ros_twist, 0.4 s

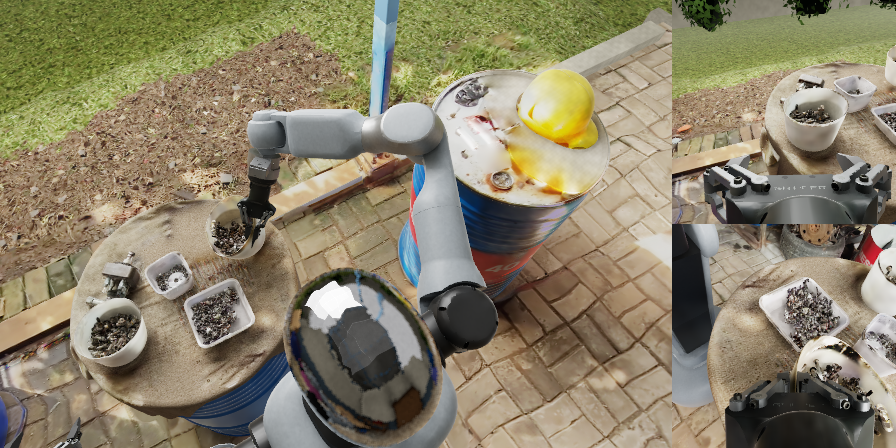R 472 -26 116, -36 52 -78, 69 71 15, 9. L 297 481 193, 77 -26 -59, -33 -94 -1, 102. Camera -81 80 1117, 42 -28 -87, -55 -83 0

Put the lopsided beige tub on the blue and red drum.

right_twist: {linear: {x: -0.001, y: -0.035, z: 0.025}, angular: {x: 0.09, y: 0.03, z: -0.01}}
right_gripper: {position: 0.000}
left_twist: {linear: {x: 0.000, y: 0.000, z: 0.000}, angular: {x: 0.00, y: 0.00, z: 0.00}}
left_gripper: {position: 0.102}
